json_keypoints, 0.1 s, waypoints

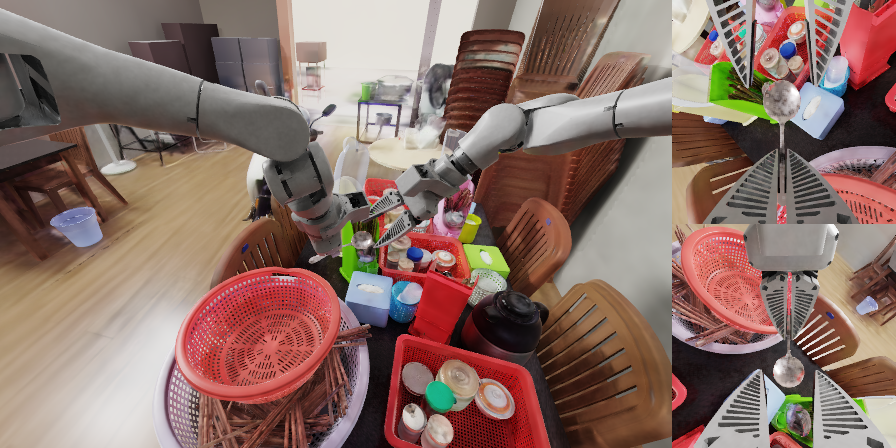R 586 -63 341, 12 61 -78, 82 39 43, 64. L 565 33 298, 51 -13 -85, -82 -37 -43, 8. Base. Camera 53 25 746, 81 1 -58, 1 -100 1
{"right": {"points": [571.6, -136.5, 435.1, 552.1, -79.2, 323.3, 620.7, -46.8, 359.6]}, "left": {"points": [504.3, 48.3, 400.4, 553.8, 27.7, 292.1, 576.4, 38.0, 304.0]}, "base": [0.0, 0.0, 0.000]}

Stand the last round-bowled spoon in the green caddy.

{"right": {"points": [571.6, -122.7, 423.1, 551.7, -67.4, 310.0, 622.0, -33.8, 346.9]}, "left": {"points": [504.0, 47.8, 401.0, 556.8, 28.3, 294.6, 573.3, 35.8, 303.2]}, "base": [0.0, 0.0, -0.001]}
